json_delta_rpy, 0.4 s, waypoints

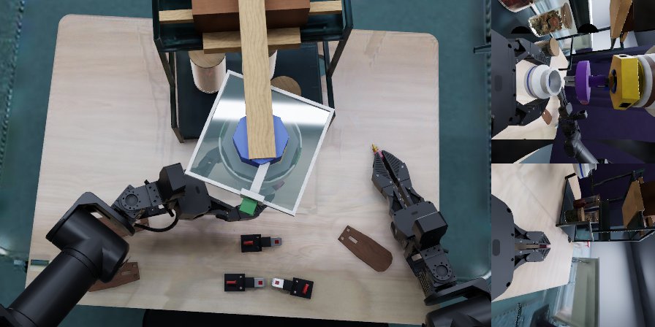R 429 -201 27, 88 37 -30, 39 -92 0, 8. L 372 29 119, 37 -89 -26, -93 -38 0, 84. Camera 167 53 1206, 20 1 -98, 6 -100 0

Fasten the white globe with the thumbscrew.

{"right": {"position": {"x": -24.0, "y": 19.7, "z": 38.1}, "rotation": {"roll": 0.0, "pitch": -0.4, "yaw": 3.4}, "grip": 0.00}, "left": {"position": {"x": 1.1, "y": -0.6, "z": 37.4}, "rotation": {"roll": 4.2, "pitch": -4.8, "yaw": -0.3}, "grip": 0.65}}
